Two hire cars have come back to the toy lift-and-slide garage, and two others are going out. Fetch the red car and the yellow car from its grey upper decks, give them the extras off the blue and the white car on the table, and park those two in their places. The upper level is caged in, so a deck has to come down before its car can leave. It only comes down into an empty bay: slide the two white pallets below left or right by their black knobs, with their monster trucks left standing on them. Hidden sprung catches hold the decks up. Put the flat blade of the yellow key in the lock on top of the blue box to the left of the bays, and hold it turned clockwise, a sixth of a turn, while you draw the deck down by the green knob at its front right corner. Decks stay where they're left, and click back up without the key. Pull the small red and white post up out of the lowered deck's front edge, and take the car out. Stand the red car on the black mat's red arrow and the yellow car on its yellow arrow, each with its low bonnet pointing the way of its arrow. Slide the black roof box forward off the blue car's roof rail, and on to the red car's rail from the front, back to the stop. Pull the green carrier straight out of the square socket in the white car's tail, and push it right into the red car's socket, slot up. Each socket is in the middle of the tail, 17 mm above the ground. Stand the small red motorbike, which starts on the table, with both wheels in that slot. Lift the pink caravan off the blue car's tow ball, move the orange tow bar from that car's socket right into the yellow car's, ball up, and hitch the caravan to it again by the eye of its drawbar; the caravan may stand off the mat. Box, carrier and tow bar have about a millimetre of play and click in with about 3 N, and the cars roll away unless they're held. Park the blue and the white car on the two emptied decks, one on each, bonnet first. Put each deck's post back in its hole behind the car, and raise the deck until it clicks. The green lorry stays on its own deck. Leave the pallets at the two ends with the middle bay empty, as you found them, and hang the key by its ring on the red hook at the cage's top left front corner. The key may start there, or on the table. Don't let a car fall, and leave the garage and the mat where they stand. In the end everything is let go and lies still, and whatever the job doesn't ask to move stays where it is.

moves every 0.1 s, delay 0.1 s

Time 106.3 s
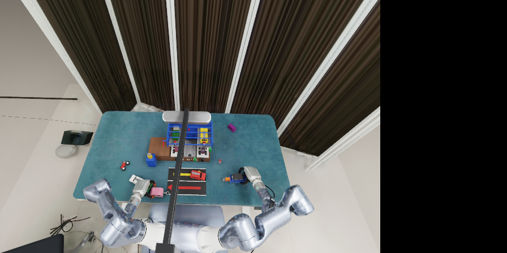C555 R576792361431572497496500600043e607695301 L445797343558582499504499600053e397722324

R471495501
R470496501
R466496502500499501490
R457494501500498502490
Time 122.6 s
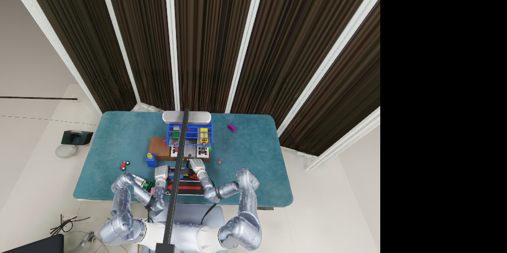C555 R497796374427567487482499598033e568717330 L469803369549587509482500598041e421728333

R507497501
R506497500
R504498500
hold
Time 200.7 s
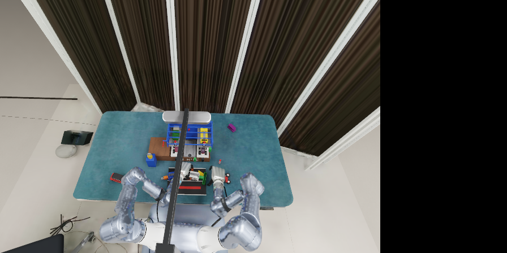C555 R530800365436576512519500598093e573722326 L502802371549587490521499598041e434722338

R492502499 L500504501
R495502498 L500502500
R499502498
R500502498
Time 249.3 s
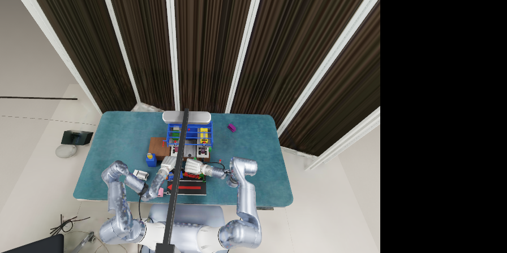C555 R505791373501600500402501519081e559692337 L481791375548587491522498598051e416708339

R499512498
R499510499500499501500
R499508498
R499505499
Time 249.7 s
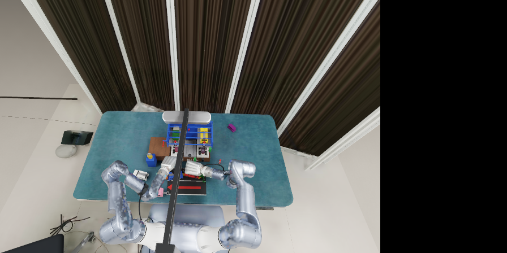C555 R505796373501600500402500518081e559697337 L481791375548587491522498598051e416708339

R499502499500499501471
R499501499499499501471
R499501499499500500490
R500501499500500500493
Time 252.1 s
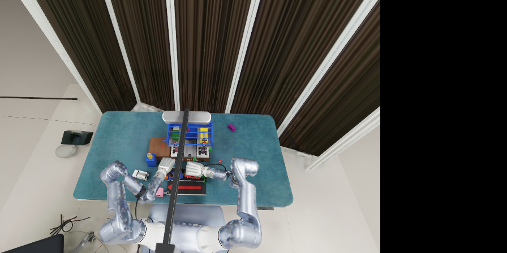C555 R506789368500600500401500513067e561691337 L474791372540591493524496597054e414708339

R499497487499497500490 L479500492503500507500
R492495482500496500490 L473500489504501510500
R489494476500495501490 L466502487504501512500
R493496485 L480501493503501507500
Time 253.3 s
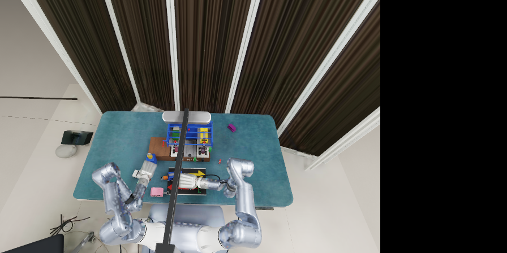C555 R495793352500600500400500504067e556694337 L438791368497600506526495596054e408706337

R498513498500499500490 L469495503501500510500
R498510498 L477497502500500507500
R499506498 L481501501500500506500
R500503499 L485504500500501505500
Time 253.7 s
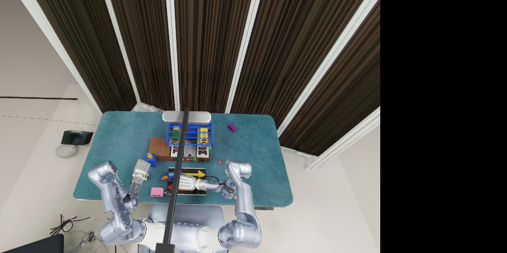C555 R494796352500600500400500503067e555698337 L427790369484598507527498596054e406702337

R501502499 L487504500500501504500
R501502499 L490503500500501503500
R501502499 L491502501500500503500
R501502499 L492502501
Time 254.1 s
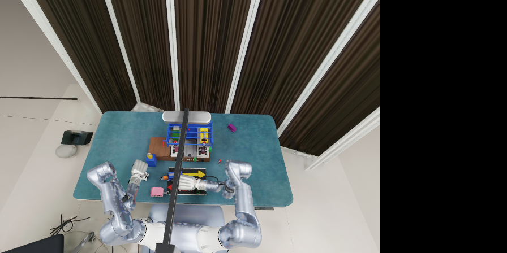C555 R493797352500600500400500502067e555698337 L422791369479598507528499596054e405702336

R501502498 L492502501500500502500
R501502498 L491502500500500503500
R501502499 L492502500
R501502499 L496501501
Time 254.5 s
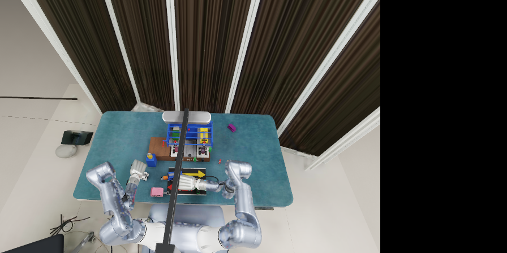C555 R493797352500600500400500503067e555698337 L419792369476597507528500596054e405702336

R501502499 L499501501
R501502499
R501502499
R501502499
R501502499
R501502499
R501502499
R501501499
R502501499
R502502499
R502502499
R501501499
R501501499
R501502499
R501502499500500499522 L509504500
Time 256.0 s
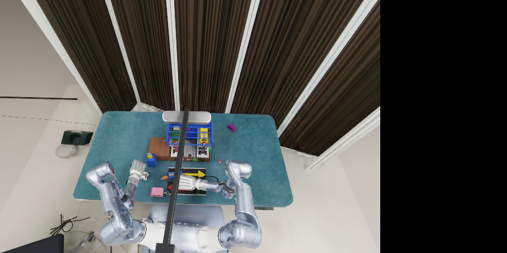C555 R493797352499600500400499503067e556698337 L418792369475597507528500596055e405703336

R501501499500500499522 L518509500
R501501499500500500510 L523511500
L522511501500501500500
R500495499 L511514501
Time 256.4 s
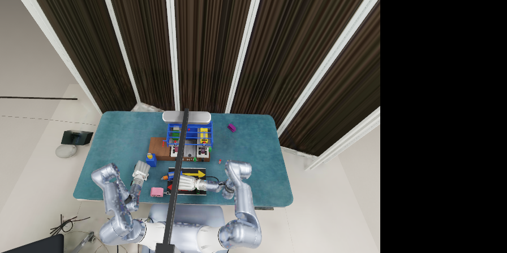C555 R494797352500600500400500503077e556698337 L425796369475597507528500596055e408708337

R499491500 L501518501
R499483501 L496515500
R499477501 L497511498
R499475502 L498506499
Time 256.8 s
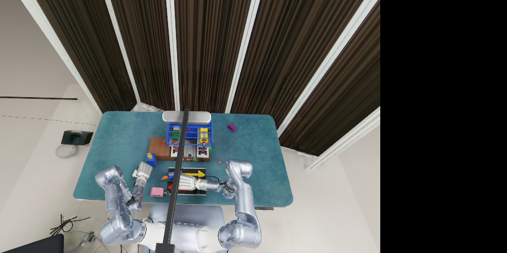C555 R494793351500600500400500503077e556695337 L426802370476597507528500596055e410713336

R499477502 L499505499
R499483501 L499503500
R499491500 L499501499500500501469
R499497500 L499500499500500501469
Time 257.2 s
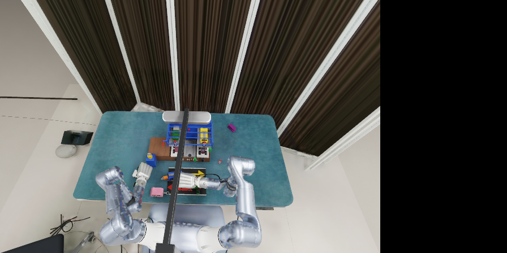C555 R494786351500600500400500503077e556688337 L426803370476597507529500596050e410714336

R499498501 L499500499500500500487
R499498501 L499501499499500500490
R499498501 L499501499499500500491
R499498501 L499501498499500500491
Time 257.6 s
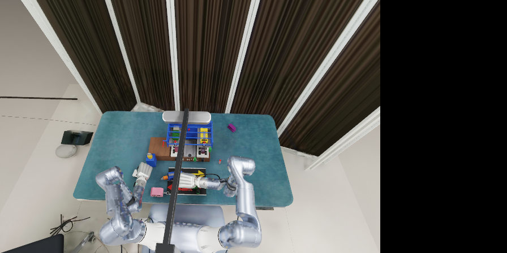C555 R494786351500600500400500503077e556688337 L426803370475597508528500596041e410714336

R499498501 L500498498
L500495498
L500492500
L499490501
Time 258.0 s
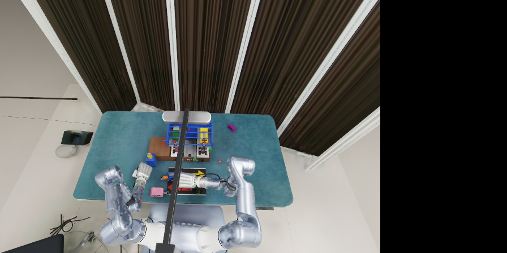C555 R494786352500600500400500503077e556687337 L426802369476597506529501596041e410713336

L499490501
L499491501
L500491501
L500491501
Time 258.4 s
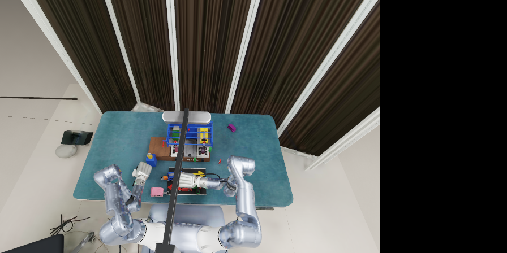C555 R494786352500600500400500503077e556687337 L426799369476597506529501596041e409710337

L500494501
L499497501
hold
hold
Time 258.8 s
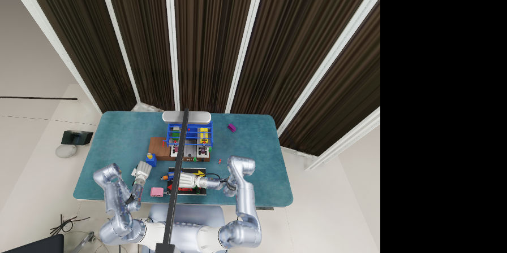C555 R494786352500600500400500503077e557687337 L426797369476597506528501596041e409708337

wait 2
R509489505 L503495499501506500490
R517478510 L507492497501512500490
R520476513 L507492497500513501490
R520476512 L508492496500513501490
R521474512 L509491496500514500490
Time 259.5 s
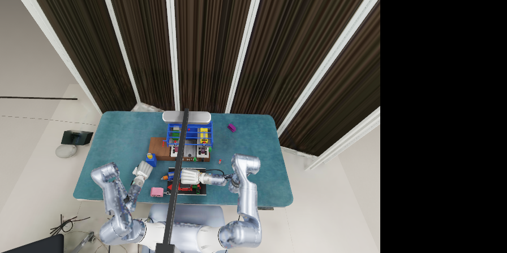C555 R500778354499600499400499503078e560679335 L428794368476597511542500591041e408705337

R520476513 L508493496500513500490
R520476513 L509493496500513500490
R521474513 L512492495499514500490
R520475514 L511492496500513500490
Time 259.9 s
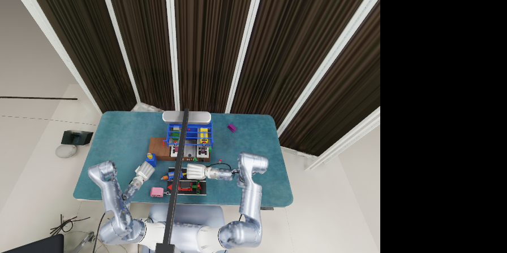C555 R508768358499600499400499503078e563670332 L432791367479597515559500581041e407700337

R512487509 L518492493500515500490
R504497504 L525492490500519501490
L532491488500519500490
L533492487500517500490
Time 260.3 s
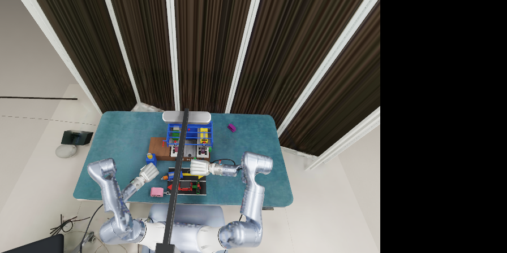C555 R511763361499600500400499503078e565666329 L440787363483597520576500565041e409695338

L524495491500512500490
L524496491500512500490
L529495489500513501490
L532494488500513500490
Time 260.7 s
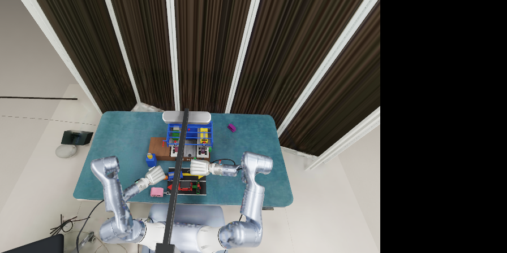C555 R511763361499600500400499503078e565666329 L451785359487596523587500549041e413692340

L532496489499513500490
L533496488499513500490
L536495487500513499490
L523497492500508499490
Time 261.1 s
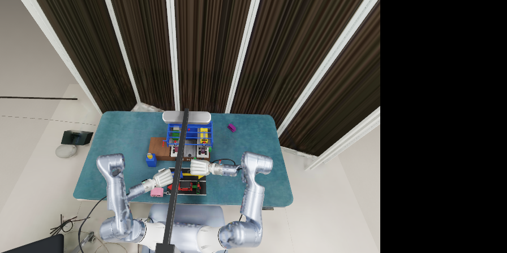C555 R512763361499600500400499503078e565666329 L464783354491597524594501533041e420689342

L523498492500508500490
L529497490500510500490
L536496487499512499490
L523498491500508500490
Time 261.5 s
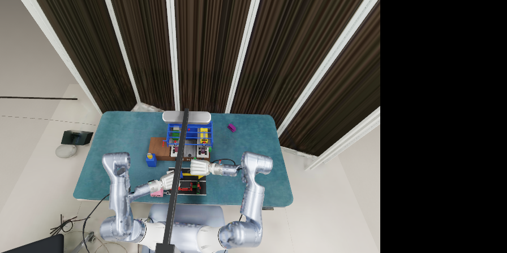C555 R512763361499600500400499503078e565666329 L475782350495597525598500520041e426688343

L523498491500507500490
L529498490499509500490
L536497488500511500490
L523499493501507500490
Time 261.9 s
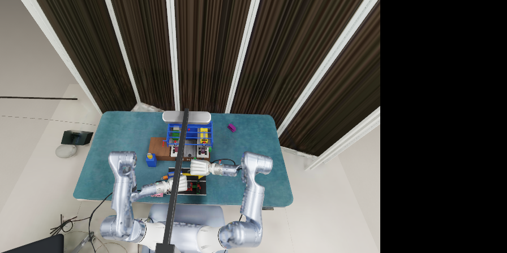C555 R511763361499600500400499503078e565666329 L486781346498597525600500508041e433685343

L524500493500507500490
L530501492500508501490
L537499489500510500490
L523500493500507500490
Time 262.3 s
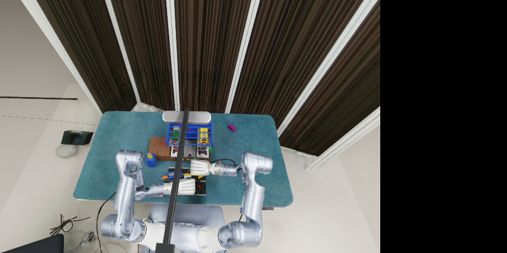C555 R511763361499600500400499503078e565666329 L498780342500597526600500497041e441684342

L523502495500506500490
L530504493500506500490
L537503491500508500490
L523503494500505500490
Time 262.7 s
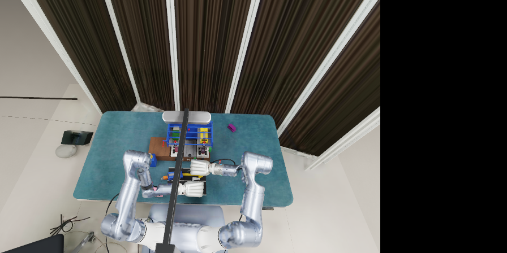C555 R511763361499600500400499503078e565666329 L509781339503597525599500487041e449683341

L522506497
L529511497500501500490
L535512496500502500490
L522509497
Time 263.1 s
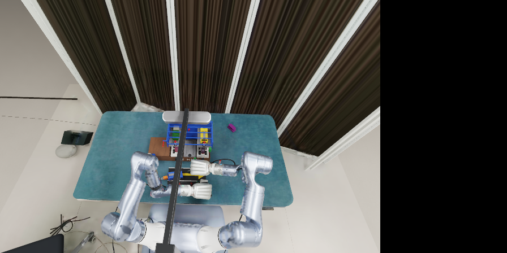C555 R511763361499600500400499503078e565666329 L520784337504597526599500483041e456686339

L518514501500498500490
L522521505500495500490
L524523503499494500490
L516515501499496500490
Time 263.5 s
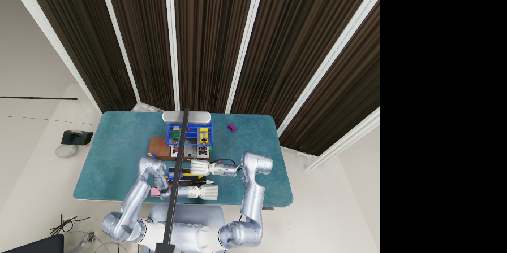C555 R511763361499600500400499503078e565666329 L529791338503596526599500487041e463692337

L511513501500496500490
L511514503500496500490
L511514501499497500490
L509511502500497500490
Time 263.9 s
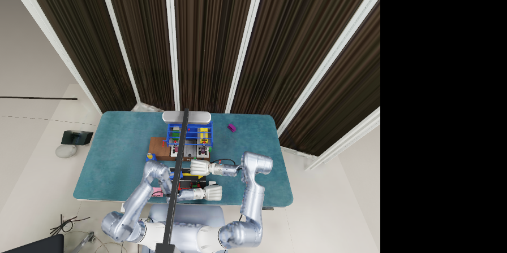C555 R511763361499600500400499503078e565666329 L534797339501597526600500493041e467699335

L506507500
L504506500
L503507501
L502508500
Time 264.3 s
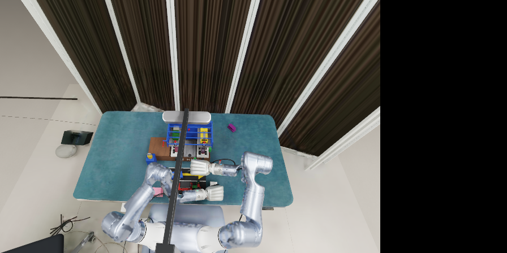C555 R511763361499600500400499503078e565666329 L537800340501596526600500495041e468702333

L501508500
L501508500499499500490
L500507500
L500505500
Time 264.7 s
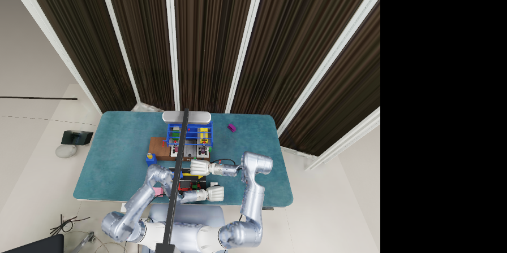C555 R511763361499600500400499503078e565666329 L538802340501597526600500496041e469705333

L500502501
L499502499
L499502499
L499502499
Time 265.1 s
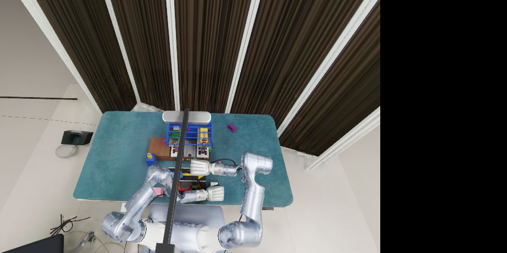C555 R511763361499600500400499503078e565666329 L538803340501597526600500496041e469705333

L499502499
L499502499
L499502499
L499502499
L499501499
L499501499
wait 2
L499501499500500501522
L499501499500500501522
L499501499500500500511
L501498501501500499505
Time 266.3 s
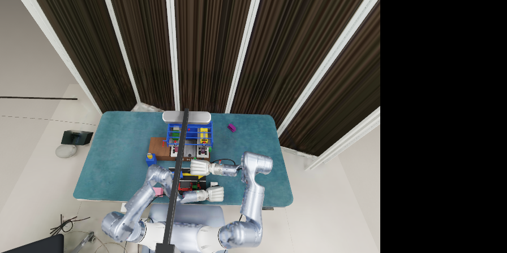C555 R511763361499600500400499503078e565666329 L537804339500597525600501496050e469706333

L501498502
L501498502
L501498502
L501498502
L501498502
L501487500
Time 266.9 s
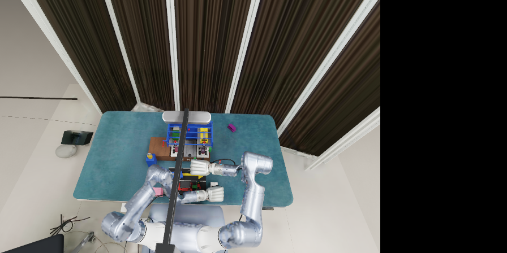C555 R511763361499600500400499503078e565666329 L537804339501597526600501496050e469705333

L500477497
L491473498
L479475498
L469486501
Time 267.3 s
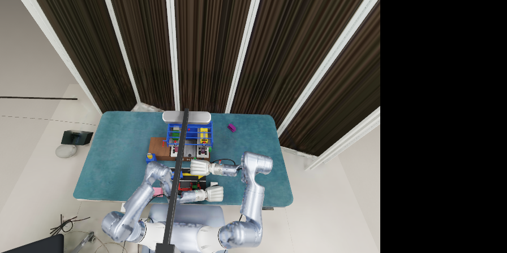C555 R512763361499600500400499503078e565666329 L534796338500597526600501496050e467699334

L466495502
L466500502
L468500501
L466501502
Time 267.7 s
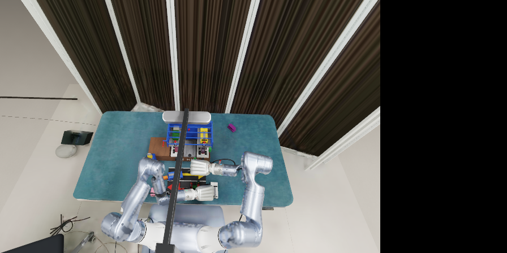C555 R512763361499600500400499503078e565666329 L521794338500597526600501496050e460697338

L467502501
L467503501
L466503501
L467504502
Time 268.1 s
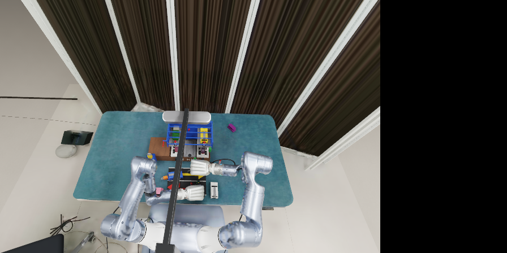C555 R512763361499600500400499503078e565666329 L507795339501597526600501496050e451699341

R507507493505500500500 L467504503
R513515487511500500500 L466505503
R514519481509502501500 L467505503
R515520479510502501500 L482502502
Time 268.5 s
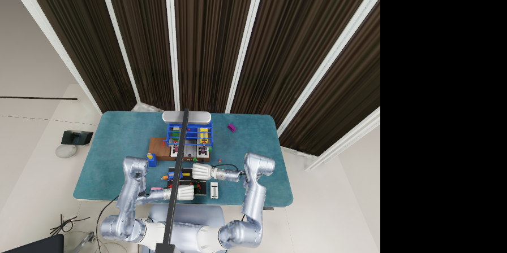C555 R515767358501599513400501501078e569671330 L493797340500597526600501496050e442701343

R517522478512501501500 L495500501
R513517482507502502500 L501498501
R513517482507502502481 L501499501
R516519481513501501481 L501499501
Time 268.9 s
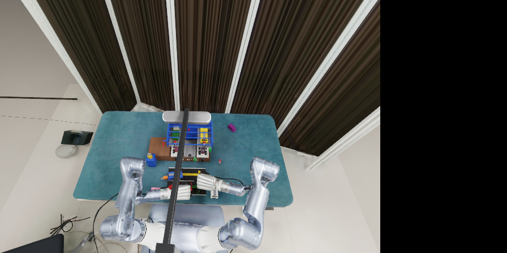C555 R521774351501595530400501502076e578684330 L490798340500597526600501496050e439702343

R513518482508501501493
R514518483508501501500
R517519483514501501500
R514519483509501501500
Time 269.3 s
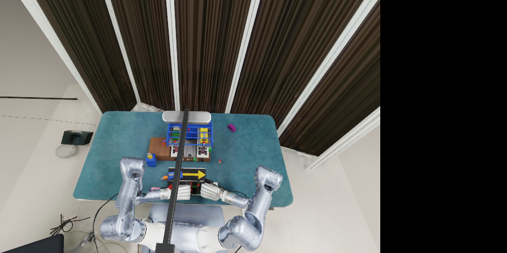C555 R527781345502588547400501502063e586699325 L490798340500597526600501496050e439702343

R512517485509501501500
R514516487512501501500
R514518484509501501500
R508510491506500501500
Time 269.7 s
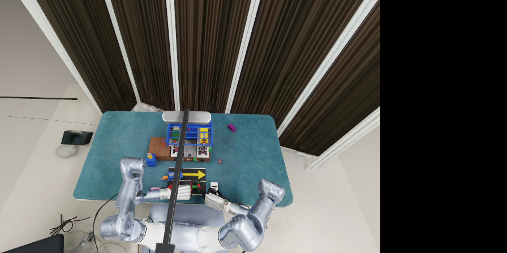C555 R533789338502580560400500503063e592714317 L490798340501597526600500496050e439702343

R506509496504500500500
R506510499504501500500
R505511498504501500500
R503508498504500501500
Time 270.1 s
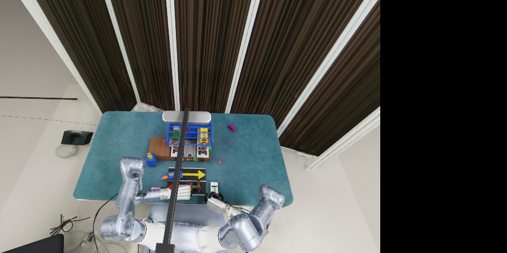C555 R535793336503576565400501503063e593721312 L490798340501597526600500496051e439702343

R503506499503500501500
R503506499502500500500
R503506499502501500500
R503506499503501501500
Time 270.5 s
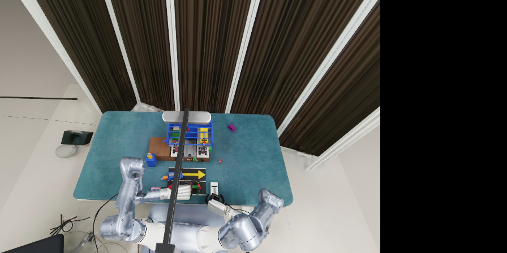C555 R536796336503574568400501503063e592725309 L490798340501597526600500496051e439702343

R503504499
hold
hold
hold
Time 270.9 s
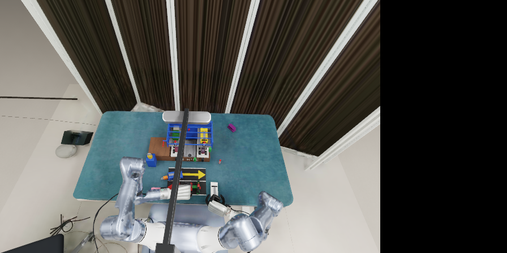C555 R537798335503572570400500503063e592728307 L490798340501597526600500496051e439702343

hold
R500506504
R499511508500501500500
R500511509
R500510507
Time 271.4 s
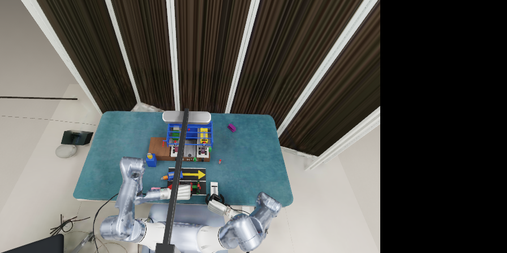C555 R537800337502572569400499504063e591729306 L490798340501597526600500496051e439702343

R500507504500501499500
R500504503
R501502502500501500465
R501501501500501500465
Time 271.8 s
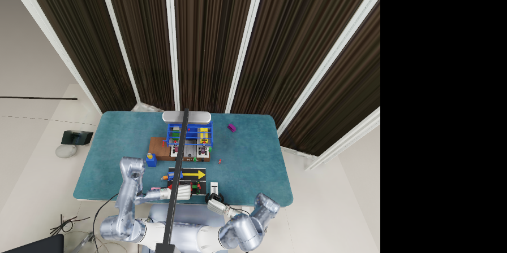C555 R537802338503572569400500505052e590731306 L490798340501597526600500496051e439702343

R500501500500501500491
R500500501500500500492
R501500501500500500492
R501497500
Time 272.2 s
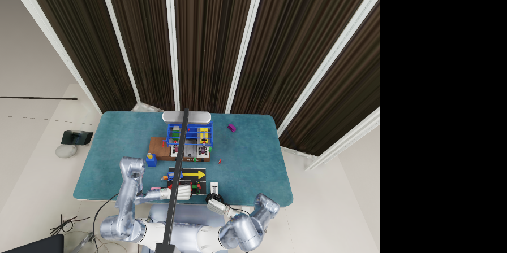C555 R537803339503572569400500505040e590731305 L490798340501597526600500496051e439702343

R501494500
R501486501
R501478501
R501485501
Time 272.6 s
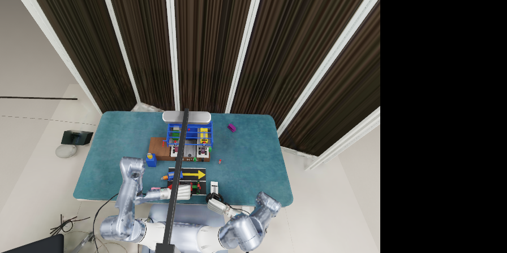C555 R537799338503572569400499505040e591729307 L490798340501597526600500496051e439702343

R501495501
hold
hold
R492491510 L494500500
R484482518500499499490 L487500501
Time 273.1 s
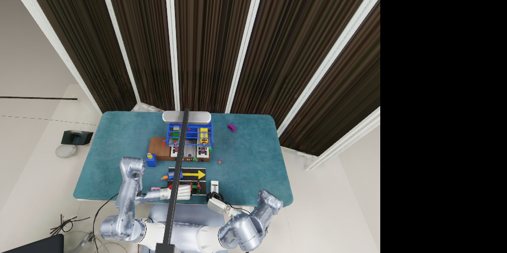C555 R536796339503572569400500505040e592725309 L490797340501597526600500496051e439702343

R480477523500498500490 L483501501
R487485515 L488501500
R486486515 L495501499
R482483519500499500490
